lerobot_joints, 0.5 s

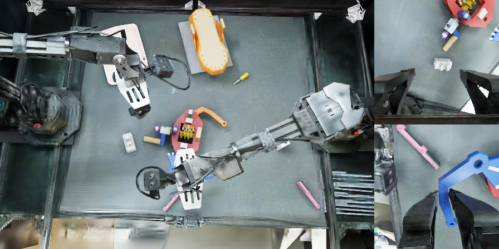R joints 23 34 -26 0 78 16, -209 9 90, -2 5 -100, 99 13 -1, 13. L joints 6 -10 21 -11 76 -19, -8 166 169, -18 -3 -98, -88 -45 18, 69. Camera -284 22 937, 28 0 -96, 2 -100 1
{"right_j1.pos": 23.0, "right_j2.pos": 34.3, "right_j3.pos": -26.4, "right_j4.pos": -0.4, "right_j5.pos": 78.0, "right_j6.pos": 16.5, "right_grip.pos": 19, "left_j1.pos": 6.0, "left_j2.pos": -9.9, "left_j3.pos": 20.7, "left_j4.pos": -10.8, "left_j5.pos": 76.2, "left_j6.pos": -19.1, "left_grip.pos": 99}

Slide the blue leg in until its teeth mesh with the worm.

{"right_j1.pos": 25.3, "right_j2.pos": 39.9, "right_j3.pos": -27.1, "right_j4.pos": -0.3, "right_j5.pos": 76.1, "right_j6.pos": 19.4, "right_grip.pos": 0, "left_j1.pos": 10.2, "left_j2.pos": 4.7, "left_j3.pos": 8.5, "left_j4.pos": -19.1, "left_j5.pos": 81.8, "left_j6.pos": -31.3, "left_grip.pos": 100}
